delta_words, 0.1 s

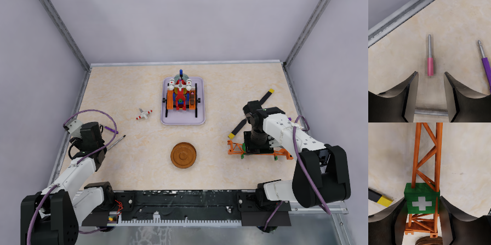R 251 796 318, 22 98 -2, -5 -1 -100, 44. L -439 798 353, -67 51 53, 62 1 78, 38. Camera 855, -2 87 49, 100 2 0

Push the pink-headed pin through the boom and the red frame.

R right 0 close 44 L left 4 down 15 away 4 tipaway 0 close 1
